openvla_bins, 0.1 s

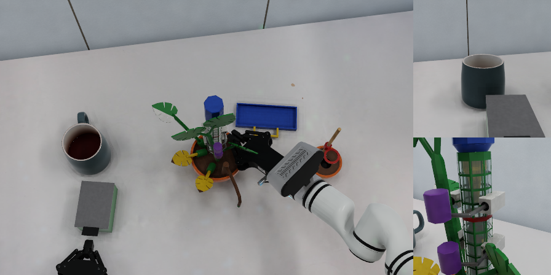R 53 -2 1033, -65 -49 58, 71 -66 24, 5. L -218 200 978, 7 -70 71, 100 7 -2, 0. Camera 1030, 0 -35 -94

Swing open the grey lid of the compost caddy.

128 128 128 128 128 128 0 130 125 126 128 129 128 1
